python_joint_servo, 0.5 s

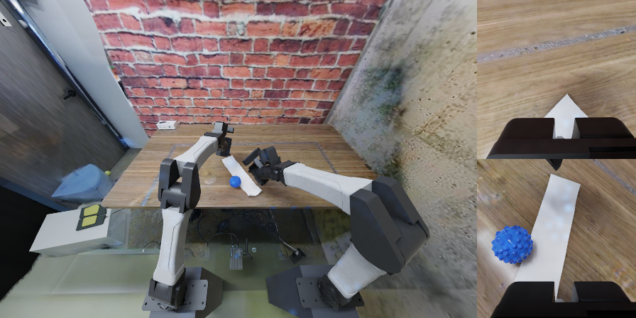R joints 26 103 70 -16 -5 -19, 402 -56 69, 55 36 -75, 68 -71 16, 0. L joints -14 135 120 -35 0 -1, 567 112 77, 63 -15 -76, -22 -97 1, 0. Camera 11 43 624, 70 -1 -72, -1 -100 -1
right.servo_j([0.451, 1.801, 1.223, -0.282, -0.086, -0.339])
right.gripper.move(0.000)
left.servo_j([-0.237, 2.352, 2.098, -0.607, -0.008, -0.015])
left.gripper.move(0.000)

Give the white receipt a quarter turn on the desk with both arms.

right.servo_j([0.469, 1.854, 1.228, -0.259, -0.100, -0.354])
left.servo_j([-0.248, 2.429, 2.154, -0.631, -0.002, -0.003])
